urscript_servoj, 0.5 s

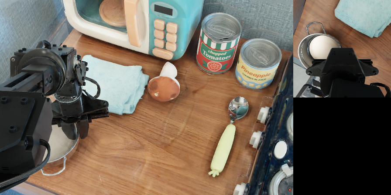R joints 22 15 26 2 48 -15, 282 115 38, 0 1 -100, 58 -82 -1, 9. Camera 19 -124 614, 51 24 -82, 42 -91 0
servoj([0.3798, 0.2634, 0.4554, 0.0280, 0.8457, -0.2652])
rq_move(214)

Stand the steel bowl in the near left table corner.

servoj([0.3857, 0.2838, 0.4682, 0.0294, 0.8135, -0.2712])
rq_move(110)
